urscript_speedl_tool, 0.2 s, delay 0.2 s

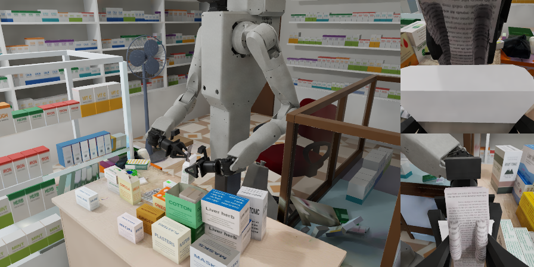R -66 622 1397, 84 22 -50, -51 1 -86, 32. L -49 685 1389, -85 24 46, 48 0 88, 69. Base. Head 0 66. Camera 813, 0 34 94, 100 0 0

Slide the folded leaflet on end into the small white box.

speedl(in_tool([-0.027, 0.001, 0.000, -0.02, 0.18, 0.02]), a=5) # right
rq_move(177) # right
speedl(in_tool([0.005, 0.001, 0.000, 0.00, 0.02, 0.00]), a=5) # left
rq_move(68) # left
set_base([0.000, 0.000, 0.00])
set_head([0.00, 0.00])
